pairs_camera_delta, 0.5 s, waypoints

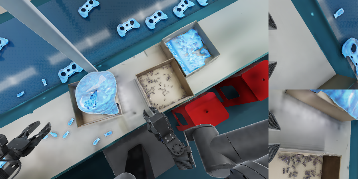R 73 102 572, -31 -39 86, 85 -53 7, 23. L -478 181 616, 10 -51 85, 99 12 -4, 55. Camera 701, -1 -16 -99

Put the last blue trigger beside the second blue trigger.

R: position x=+61 y=-56 z=+13 rotation rx=-16.5 ry=+9.3 rz=+36.1 grip=+1 | L: position x=-103 y=-75 z=+11 rotation rx=-6.4 ry=-3.4 rz=-19.3 grip=+1
